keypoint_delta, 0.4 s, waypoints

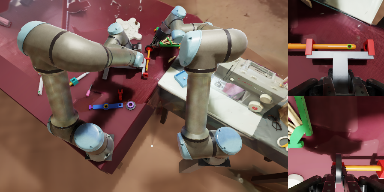R 42 911 876, -47 88 5, -12 -1 -99, 13. L -53 930 724, 35 93 -4, -11 0 -99, 29. Camera 975, -1 88 47, 100 1 0

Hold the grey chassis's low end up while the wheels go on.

R500500494498500487502500513 L500501499503499529496499472
